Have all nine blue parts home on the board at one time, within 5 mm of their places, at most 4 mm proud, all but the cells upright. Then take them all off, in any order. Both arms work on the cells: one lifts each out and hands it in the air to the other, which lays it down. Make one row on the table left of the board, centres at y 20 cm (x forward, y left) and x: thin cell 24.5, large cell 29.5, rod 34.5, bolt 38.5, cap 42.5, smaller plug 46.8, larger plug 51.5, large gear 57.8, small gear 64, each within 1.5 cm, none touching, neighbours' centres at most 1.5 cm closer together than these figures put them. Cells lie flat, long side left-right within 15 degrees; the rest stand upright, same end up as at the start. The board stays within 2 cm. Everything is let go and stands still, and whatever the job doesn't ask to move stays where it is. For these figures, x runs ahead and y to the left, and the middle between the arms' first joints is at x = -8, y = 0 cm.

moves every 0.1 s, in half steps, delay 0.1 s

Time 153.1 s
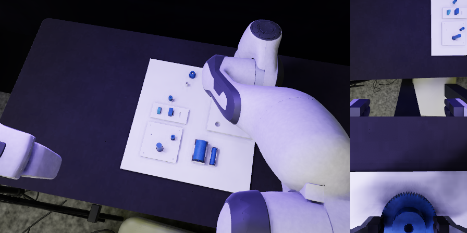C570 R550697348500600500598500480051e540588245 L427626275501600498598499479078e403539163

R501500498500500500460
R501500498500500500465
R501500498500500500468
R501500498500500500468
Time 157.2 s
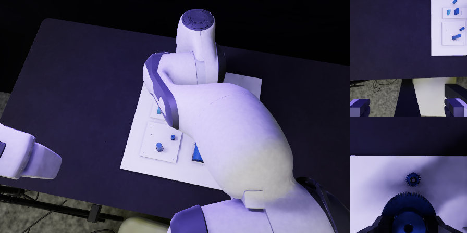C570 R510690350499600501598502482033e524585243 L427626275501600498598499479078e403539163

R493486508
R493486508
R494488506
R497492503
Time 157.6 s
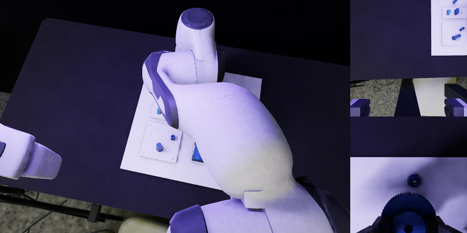C570 R510689350498600501598502481033e524585243 L427626275501600498598499479078e403539163

hold
hold
R504504499
R504504499
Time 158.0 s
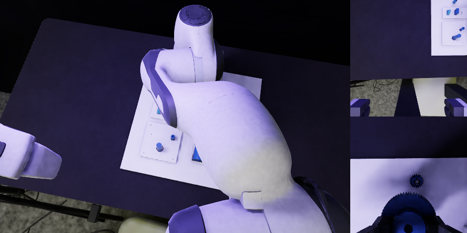C570 R509688351499600500598501480033e524585243 L427626275501600498598499479078e403539163

hold
hold
hold
hold
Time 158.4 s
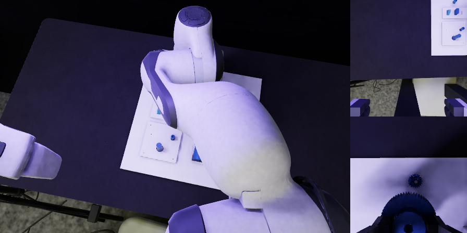C570 R510688350500600500598500480033e524586244 L427626275501600498598499479078e403539163

R500504500
R500510500
R500514500
R500518500
R499518502
R501516504
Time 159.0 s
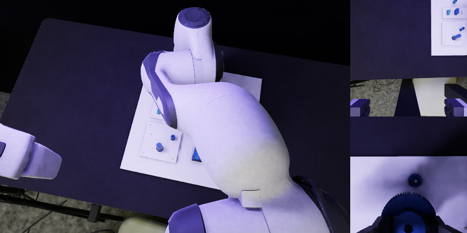C570 R510690350500600499598500480033e524586244 L427626275501600498598499479078e403539163

R501514504
R500512506
R500510506
R500510506
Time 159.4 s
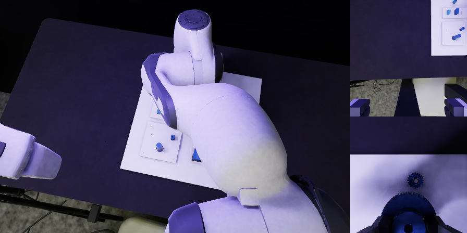C570 R510692350500600499598500480033e524588244 L427626275501600498598499479078e403539163

R500508506
R500506508
R500504508
R500504508
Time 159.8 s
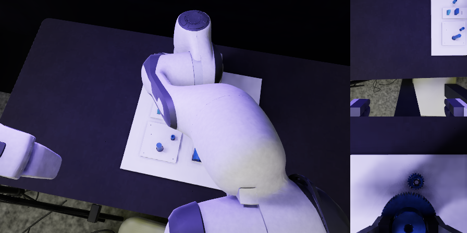C570 R510692350500600499598500480033e524588245 L427626275501600498598499479078e403539163

R500506508
R499506510
R500506508
R498504506
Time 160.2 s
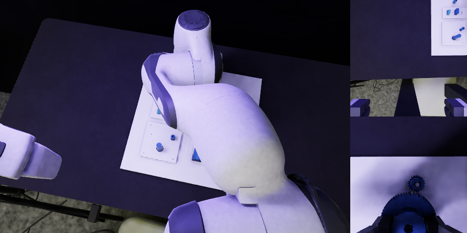C570 R510693351500600499598500480033e524589245 L427626275501600498598499479078e403539163

R499504504
R499502504
R499502504
R499502504
R499502504
R499502504
R499502504
hold
R500508500501496498490
R501512498501492498490
R499516496500488500490
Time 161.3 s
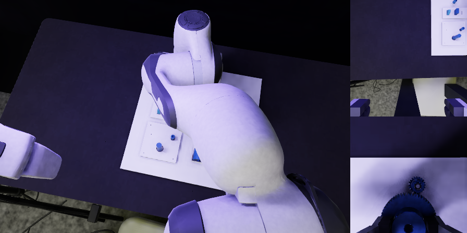C570 R509693351500600500598500481033e523590245 L427626275501600498598499479078e403539163

R500522492500484500490
R500526492500482500490
R500530492501480503490
R500536492501480503490
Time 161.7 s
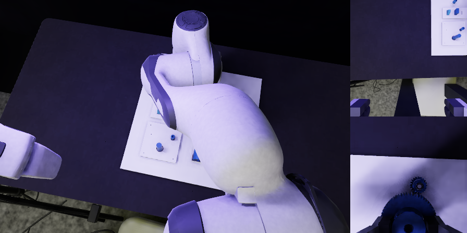C570 R509693351501600500599499485033e523590245 L427626275501600498598499479078e403539163

R502534494499480502490
R502518494499484502490
R502508492497488503490
R502508492499492504490
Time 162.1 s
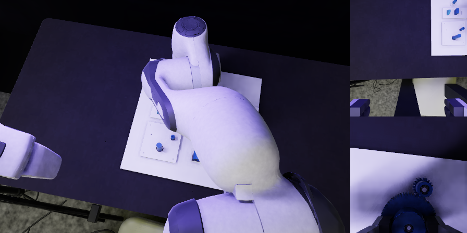C570 R509697351502600501600498492033e523592246 L427626275501600498598499479078e403539163

R502508492499494504490
R500508492499494504490
R500508492497494503490
R500508492
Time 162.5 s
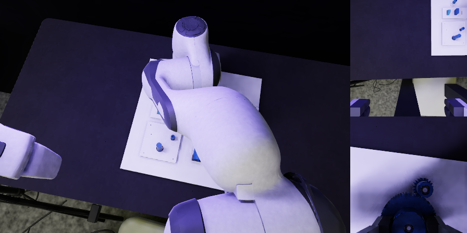C570 R509697351501600501600499493033e524592246 L427626275501600498598499479078e403539163

R500508492
R500508492
R500508492
R500508492
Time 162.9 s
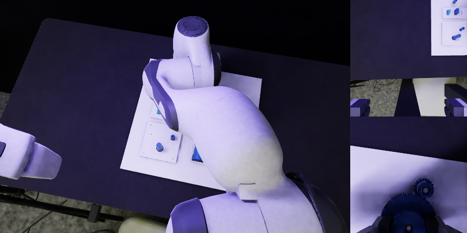C570 R509697351500600501600500495033e524592246 L427626275501600498598499479078e403539163

R501504496
R500498500
R500500500498500499522
R500500500498500499522
R500500500498500499522
R500496500498500499505
R501492503
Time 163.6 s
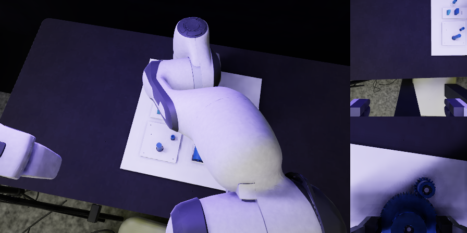C570 R509698351500600500600500495055e524592246 L427626275501600498598499479078e403539163

R502492501
R500494500
R501494498
R501482496
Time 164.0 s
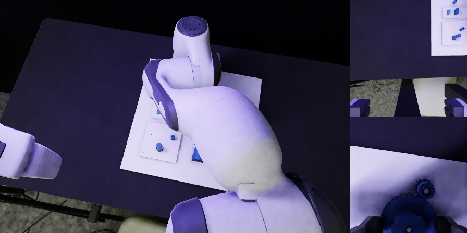C570 R509697351500600500600500495053e524592246 L427626275501600498598499479078e403539163

R502472492
R502444486500498500500
R504418480500496500500
R511424457500480500500
